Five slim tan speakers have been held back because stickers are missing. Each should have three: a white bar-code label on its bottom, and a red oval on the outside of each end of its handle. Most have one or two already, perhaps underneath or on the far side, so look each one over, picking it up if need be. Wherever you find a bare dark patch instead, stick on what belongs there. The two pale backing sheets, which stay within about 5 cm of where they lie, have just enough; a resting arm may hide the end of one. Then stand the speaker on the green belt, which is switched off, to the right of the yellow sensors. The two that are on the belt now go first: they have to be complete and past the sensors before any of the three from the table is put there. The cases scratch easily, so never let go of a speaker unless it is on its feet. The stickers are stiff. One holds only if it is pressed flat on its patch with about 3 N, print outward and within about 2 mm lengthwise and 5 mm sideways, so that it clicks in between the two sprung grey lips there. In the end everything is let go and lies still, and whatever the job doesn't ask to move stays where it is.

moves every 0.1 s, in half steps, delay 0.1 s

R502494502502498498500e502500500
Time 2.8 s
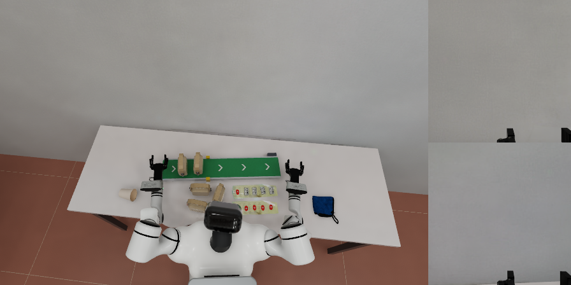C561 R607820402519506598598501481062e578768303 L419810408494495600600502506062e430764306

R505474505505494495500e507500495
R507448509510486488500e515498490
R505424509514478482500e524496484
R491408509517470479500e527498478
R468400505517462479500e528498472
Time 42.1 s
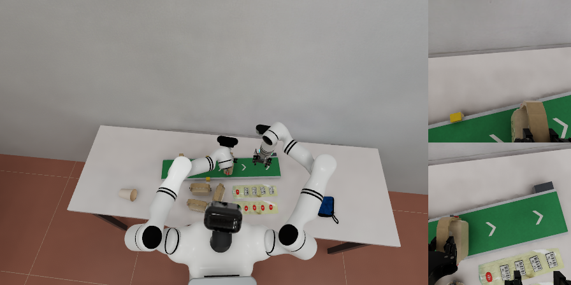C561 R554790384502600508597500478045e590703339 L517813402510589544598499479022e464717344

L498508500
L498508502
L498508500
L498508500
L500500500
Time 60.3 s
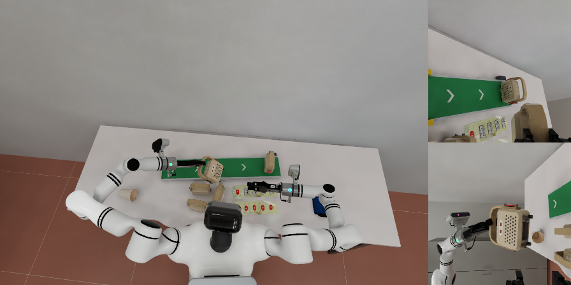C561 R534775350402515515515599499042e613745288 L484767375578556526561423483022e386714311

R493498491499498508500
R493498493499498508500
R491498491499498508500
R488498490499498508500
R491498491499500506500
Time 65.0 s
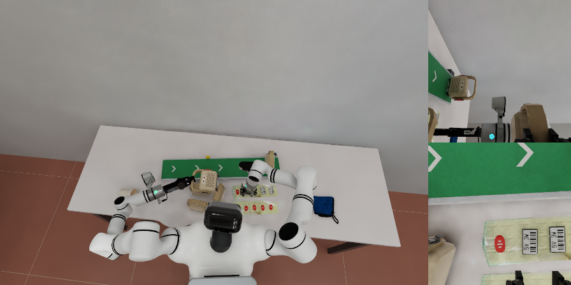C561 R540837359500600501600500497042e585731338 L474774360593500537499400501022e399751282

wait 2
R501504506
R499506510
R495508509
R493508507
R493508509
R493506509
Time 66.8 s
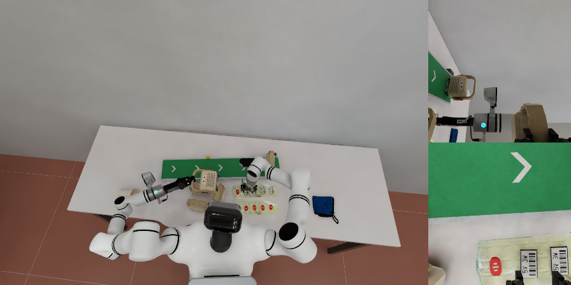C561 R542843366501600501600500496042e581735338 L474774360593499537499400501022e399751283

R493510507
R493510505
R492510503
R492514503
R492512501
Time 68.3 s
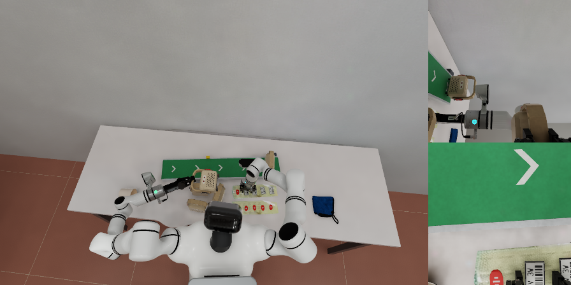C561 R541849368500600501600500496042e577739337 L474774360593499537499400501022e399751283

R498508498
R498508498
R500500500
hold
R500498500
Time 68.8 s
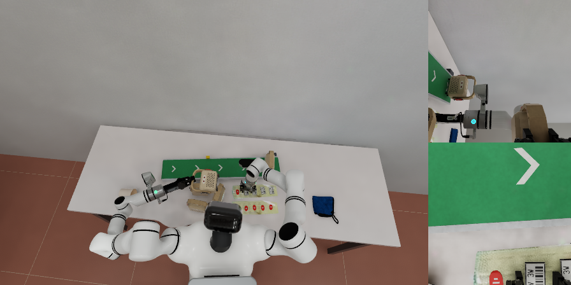C561 R541850369500600501600500496042e576739337 L474774360593499537499400501022e399751283

hold
R498500498500500500487
R498502498500500500487
R498500498500500500491
R498500498
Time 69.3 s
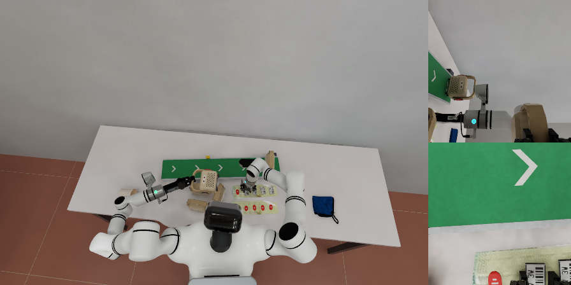C561 R542850369500600501600500495030e577739337 L474774360593499537499400501022e399751283

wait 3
R500502500
R498504498
R498504500
hold
hold
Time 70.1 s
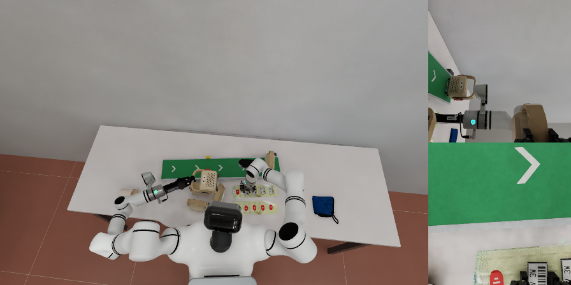C561 R541850368500600501600500496029e576739337 L474774360593499537499400501022e399751283

hold
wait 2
R502502500500500500489
R502502500500500500489
R500502500500500500492
R500502500500500500493
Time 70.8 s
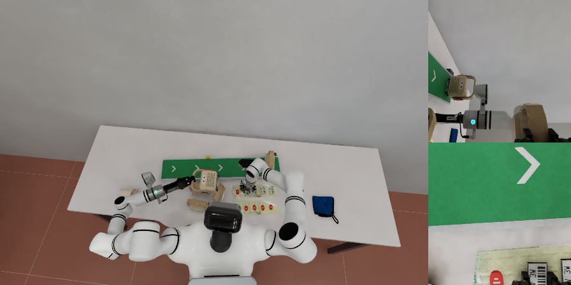C561 R541850368500600501600500496025e578739337 L474774360593499537499400501022e399751283

R502502500500500500493
R502502500
R500484500
R500468500
R496444501502500514490
R492430497504502528490
R499428496505504534490
R501430494503504536490
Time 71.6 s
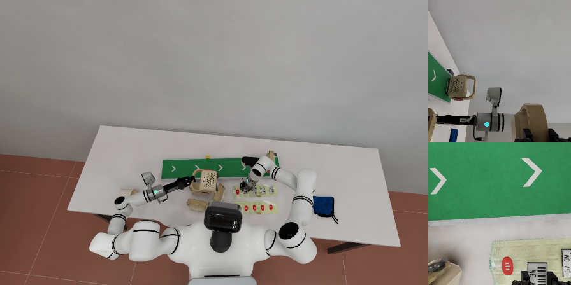C561 R538839367487599502599513496025e588734335 L474774360593499537499400501022e399751283

R499432492504506538490
R499434490504506538490
R496436486504506538490
R492436487502506538490
R489438483502506538504
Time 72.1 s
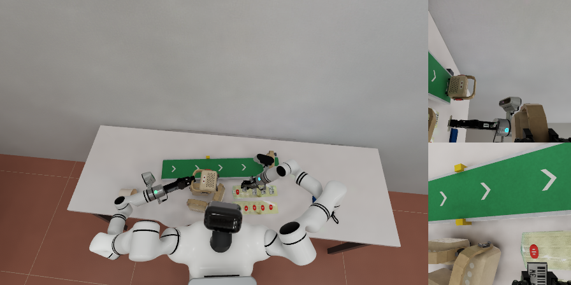C561 R534821365454588506588547497025e607731321 L474774360593499537499400501022e399751283

R487438482500506538500
R484440476500506538490
R483442478500506538490
R478444473500504538504
R474444473500504538500
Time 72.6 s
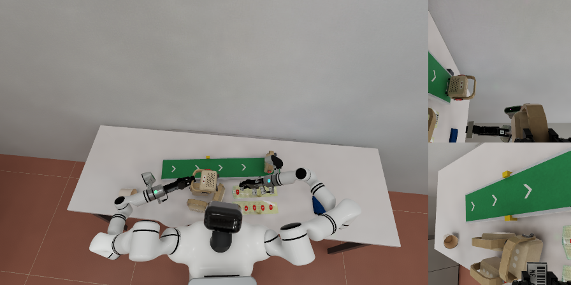C561 R529804360427567510567574497025e613736306 L474774360593499537499400501022e399751283

R471446470500502540490
R469446470500502540490
R467446468498504541504
R465444471500502540500
R467444470500502540490
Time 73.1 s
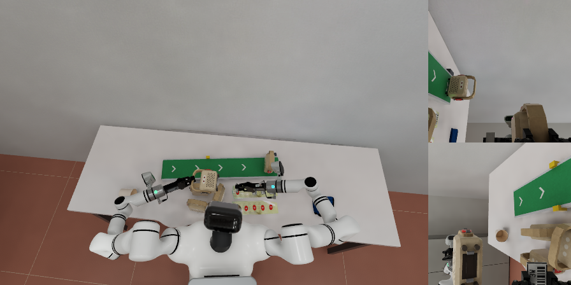C561 R522790353408538511538592497025e612745294 L474774360593499537499400501022e399751283

R465442471500502542490
R468446472500502540490
R470448474502502538490
R477460483500502528490
R484474488499502518490
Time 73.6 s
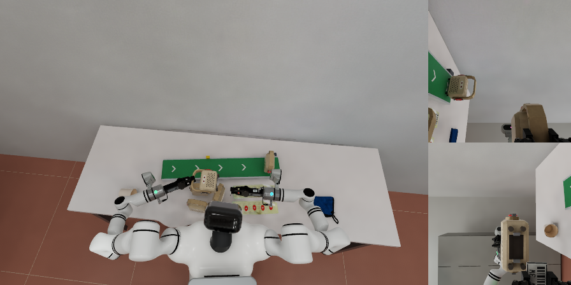C561 R514777346401506512506600499025e605755287 L474774360593499537499400501022e399751283

R493486495501502508490
R500494498
hold
hold
hold
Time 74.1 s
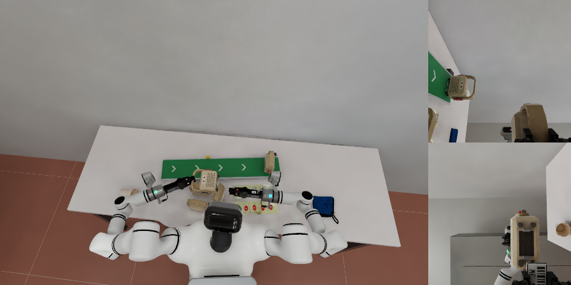C561 R512774344401501512500600499025e603757285 L474774360593499537499400501022e399751283

hold
R497498507
R494500511
R494500513498498500490
R494500513
R492498511
R491498509
R492500511
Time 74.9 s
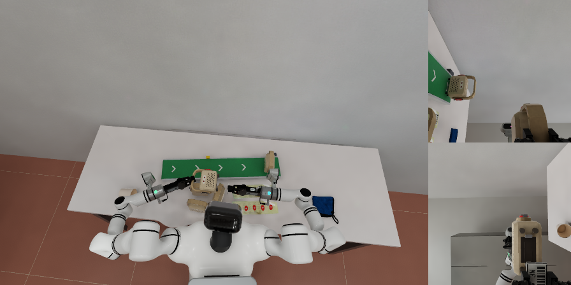C561 R511774347401500512500600498025e602757288 L474774360593499537499400501022e399751283

R492502513
R492502511
R491502509
R492502511
R491502509
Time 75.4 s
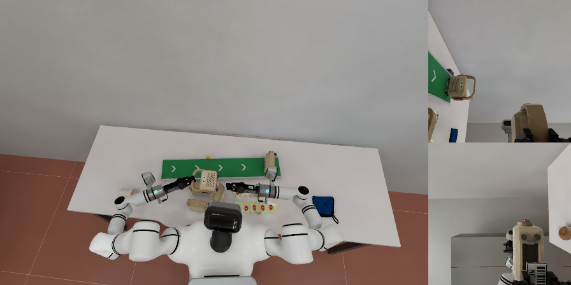C561 R509774350401500512500600498025e601758291 L474774360593499537499400501022e399751283

R491500509
R489502510
R489502510
R489502508
R487502508
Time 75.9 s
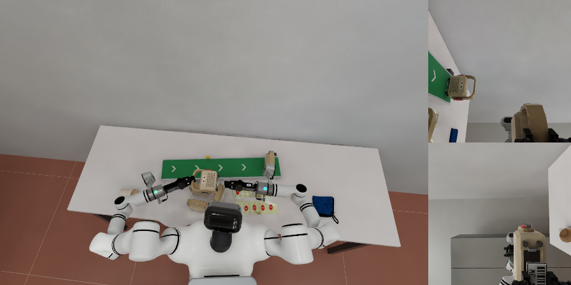C561 R507773352401500512500600498025e600758293 L474774360593499537499400501022e399751283

R489502508
R489502506
R487504506
R486504504
R488502502
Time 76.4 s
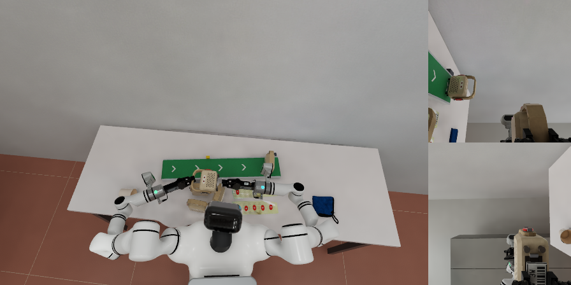C561 R504774354401500512500600498025e599759295 L474774360593499537499400501022e399751283

R488502502
R488500500
R490500499
R490502499
R490502499
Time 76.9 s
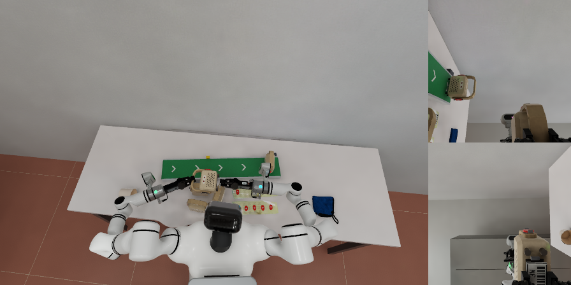C561 R502774354401500512500600498025e598759295 L474774360593499537499400501022e399751283

R492500499
R494500499
R492502499
R492502499
R492500499
